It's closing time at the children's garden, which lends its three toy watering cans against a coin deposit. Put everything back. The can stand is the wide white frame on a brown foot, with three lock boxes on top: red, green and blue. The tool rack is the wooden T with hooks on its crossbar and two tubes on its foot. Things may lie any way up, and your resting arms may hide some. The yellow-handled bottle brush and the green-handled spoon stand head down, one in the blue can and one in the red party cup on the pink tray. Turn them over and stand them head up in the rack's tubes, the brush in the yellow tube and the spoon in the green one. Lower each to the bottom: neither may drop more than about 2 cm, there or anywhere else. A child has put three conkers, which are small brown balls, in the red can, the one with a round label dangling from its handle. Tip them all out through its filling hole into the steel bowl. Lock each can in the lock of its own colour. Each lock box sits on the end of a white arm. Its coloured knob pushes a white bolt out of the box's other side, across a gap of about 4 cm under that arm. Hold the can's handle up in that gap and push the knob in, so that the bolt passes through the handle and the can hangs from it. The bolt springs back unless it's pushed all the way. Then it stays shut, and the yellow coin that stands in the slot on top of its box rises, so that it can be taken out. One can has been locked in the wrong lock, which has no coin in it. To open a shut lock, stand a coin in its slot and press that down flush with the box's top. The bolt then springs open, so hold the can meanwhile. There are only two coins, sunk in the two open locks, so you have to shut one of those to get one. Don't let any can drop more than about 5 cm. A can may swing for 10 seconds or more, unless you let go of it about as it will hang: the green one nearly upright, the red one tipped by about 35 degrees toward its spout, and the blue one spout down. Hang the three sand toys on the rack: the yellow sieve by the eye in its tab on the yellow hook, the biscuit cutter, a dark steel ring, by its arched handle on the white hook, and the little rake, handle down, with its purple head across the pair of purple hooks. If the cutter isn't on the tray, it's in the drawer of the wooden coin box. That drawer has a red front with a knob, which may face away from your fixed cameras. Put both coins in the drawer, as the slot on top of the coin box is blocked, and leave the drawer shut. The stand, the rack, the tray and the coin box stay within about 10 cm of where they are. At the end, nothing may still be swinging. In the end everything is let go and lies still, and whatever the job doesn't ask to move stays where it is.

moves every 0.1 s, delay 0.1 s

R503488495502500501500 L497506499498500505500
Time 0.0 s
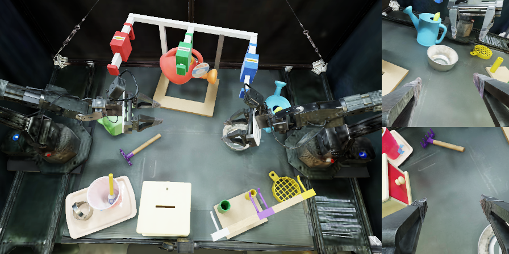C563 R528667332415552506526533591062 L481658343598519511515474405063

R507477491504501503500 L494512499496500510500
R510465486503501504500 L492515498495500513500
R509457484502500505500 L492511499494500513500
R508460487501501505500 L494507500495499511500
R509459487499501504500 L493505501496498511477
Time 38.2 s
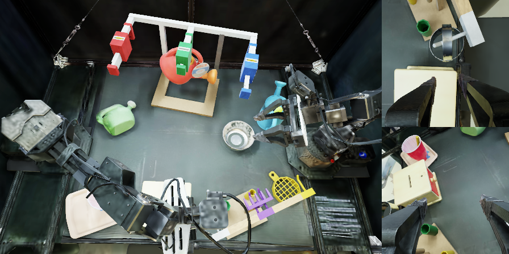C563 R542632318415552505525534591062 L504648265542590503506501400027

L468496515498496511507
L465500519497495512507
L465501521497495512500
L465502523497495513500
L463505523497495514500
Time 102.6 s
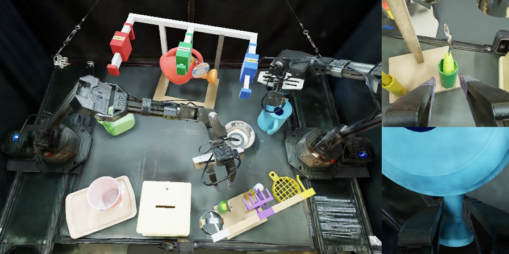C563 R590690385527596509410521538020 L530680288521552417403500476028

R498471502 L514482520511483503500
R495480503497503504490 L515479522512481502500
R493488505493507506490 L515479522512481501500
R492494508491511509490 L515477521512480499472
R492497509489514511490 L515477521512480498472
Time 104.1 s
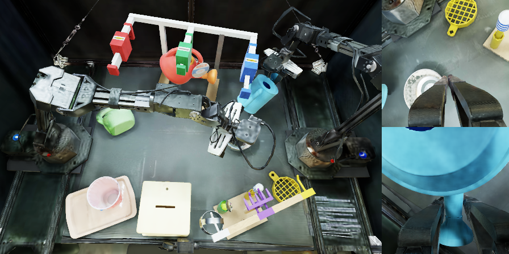C563 R580687393478594475432504574020 L543660319567574490458526413000

R491518508493518515490 L505485531511480492500
R492518506493519515490 L503486532511481492500
R492515505494519514490 L503487532511481491500
R493514505494520514490 L502488533511481490500
R492511503494520514490 L502489531510483490500
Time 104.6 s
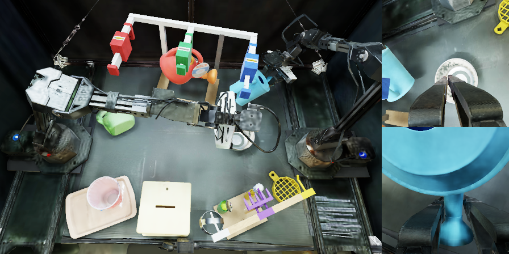C563 R576694397452585476454499589020 L544656332571566522491540409000

R492509502494520514490 L502491529510486491500
R490505500493519514490 L502492524508489492500
R488504498493519514490 L502495521507492493500
R485503494491518515490 L503498516505495494500
R483502492491517516490 L503499512504496496500
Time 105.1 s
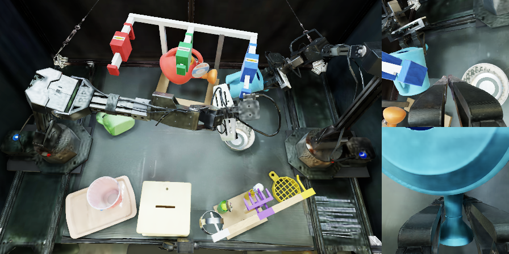C563 R571698397429569486482502598020 L544652344572553545517549414000

R483502489490514516490 L503499508503498497500
R484503488490512515490 L502500506502499499500
R488502490492509511490 L503501504
R491501491494507509490 L502501504
R492500492495506508490 L502502504
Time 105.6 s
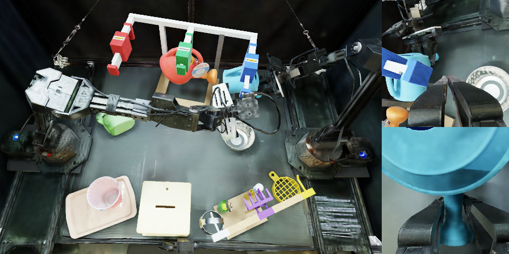C563 R565699393416553491498513599020 L544651346572550547520549415000

R492501491495505507490 L503501504
R493501492495504506490 L503501504
R494500491496503506490 L502503503
R494500491496503506490 L502503500
R495500492497502505490 L502503499
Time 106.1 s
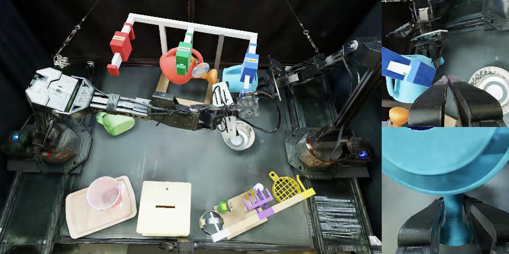C563 R562699391411545494503518598020 L544651347573550548521550416000

R495500492497502504490 L501503499
R496500493498502503490
R497500494
R498500495
R498500495
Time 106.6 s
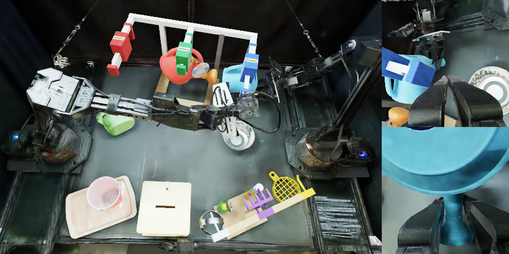C563 R561700390409541496505521598020 L545651347572550548521551416000

R498499496
R498499495
R499499496
hold
hold
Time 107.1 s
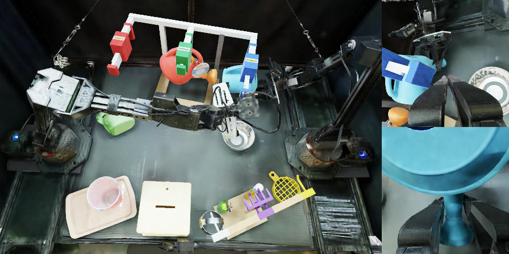C563 R561700389409541496505522598020 L545651347572550548521550416000

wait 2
R499491500500499501490 L502500507
R498483501501499502490 L503500514
R498477502502499502490 L504499522
R498475503502499502490 L503499526
R498479503502499502490 L503501526
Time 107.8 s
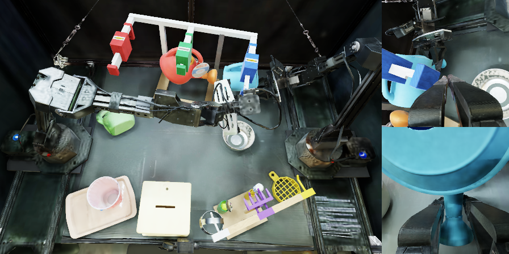C563 R560694388408539495503521598020 L546651350573549547521550416000

R499483503 L504501523
R499489504 L504501523
R499493505 L503499527
R500496505 L502500532
R500497505 L502500534
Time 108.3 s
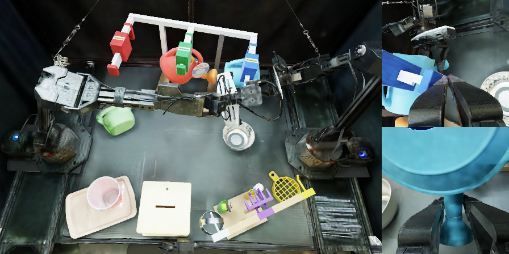C563 R560690388407537494502520598020 L548651356574550546519550415000

R500498505 L501499532
R500497505 L500500528
R500498504 L499499525
R500499503 L499499524
L498499522
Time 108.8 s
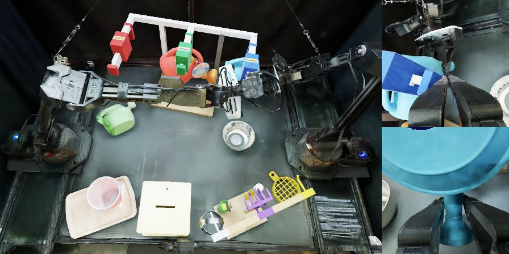C563 R560689389407537494502520598020 L550651362574550546519550415000

L497499519
L497498516
L497499516
L497499516
L497499516
L495500505
L493500491
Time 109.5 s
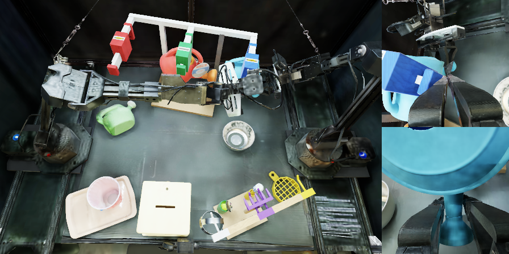C563 R560689389407537494502519598020 L550651364573550546520550416000

L492500478
L492499470
L494495467
L495489463500503498500
L496489465500503498500
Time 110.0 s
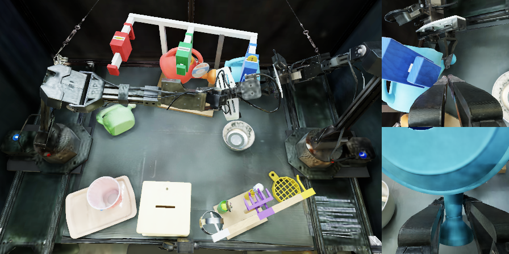C563 R560689389407537495502519598020 L547655363570551550522551417000

L496489470500503498500
L496489473500503498500
L496489475
L496489475
L496489473499503499500
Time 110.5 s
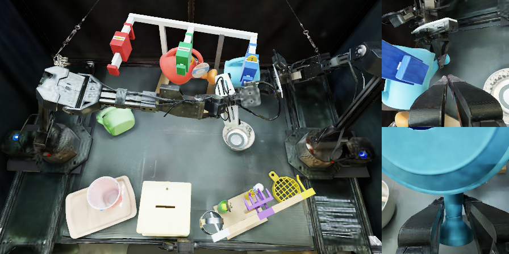C563 R560689389407537495502519598020 L547654357571550550522551417000

L496490475
L496489477
L497489479499503498500
L497489481499502498500
L498489482500502498500
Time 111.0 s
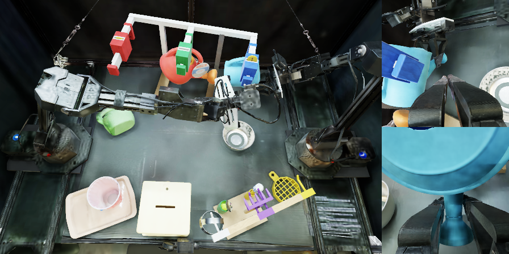C563 R560689389407537495502519598020 L546654355571550550522551417000

L498490482500503499500
L498490482500503499500
L498492484
L499496490
L499498497
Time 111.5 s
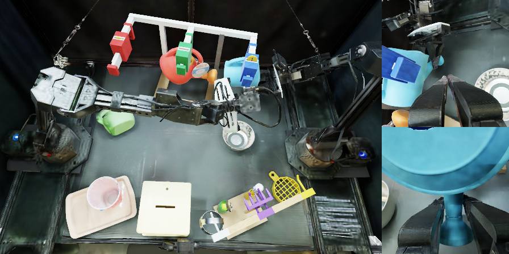C563 R560689389407537495502519598020 L546652351572549548521551417000

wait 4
R500501500
R500503501
R500505502
R500506502499500499490
R500503503
R500502502
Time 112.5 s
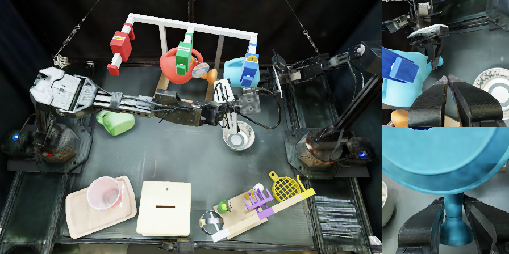C563 R560690390408538495503520598020 L546652350572549548521551416000

R499501501500500500518
R500501500500500499518
R500501500500500499515
hold
hold
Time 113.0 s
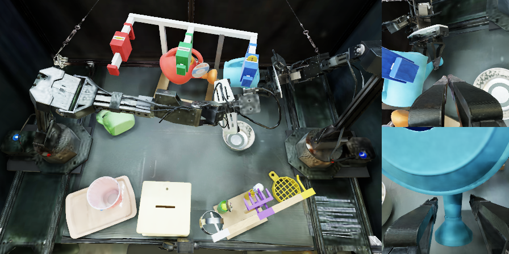C563 R560690390408538495503520598036 L546652350572549548521551416000

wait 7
R506497500
R513495500
R521491502
R527490504
R530486504501501501500
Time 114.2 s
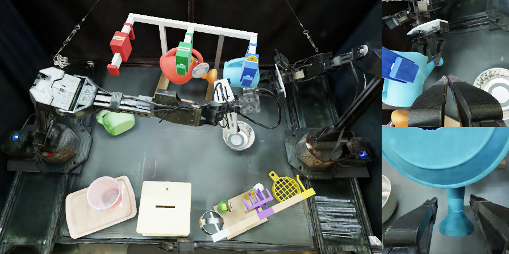C563 R564689389408539493502520598037 L546652350572549548521551416000

R532483502
R525468498502500501500
R518456493503499502500
R509446490504500501483
R505442489504502501483
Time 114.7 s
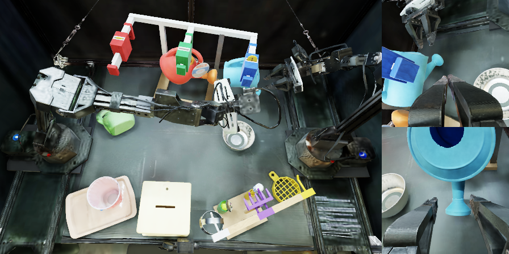C563 R573675388408538494501518598034 L546652350572549548521551417000

R499440488505504500489
R496440488505505500500
R492441488505507500500
R488442487506508501500
R486447487507508501500
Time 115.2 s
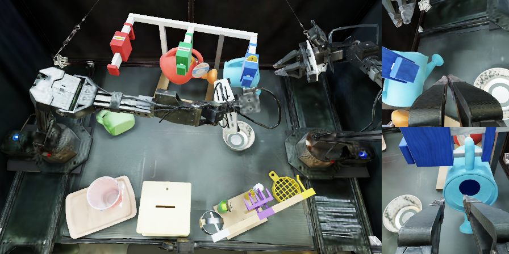C563 R572649382408539503509512599020 L546652350572549548521551417000

R485452488507507502500
R487460492506507502500
R487466494506506503500
R489475498505504503500
R491482500504502503500
